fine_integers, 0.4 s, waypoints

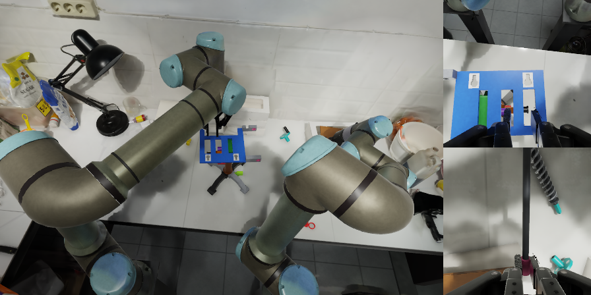R 570 -459 119, 35 25 -90, -4 97 25, 13. L 450 13 335, -25 -2 -97, -8 100 0, 27. Camera -96 -38 1053, 56 2 -83, 6 -100 2
56961,-45925,11895,101,27612,3574,1258,45019,1336,33519,1220,-28865,178,2725

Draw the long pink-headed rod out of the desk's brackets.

44365,-54739,4942,202,28444,648,0,45021,1333,33516,1221,-28853,180,2752
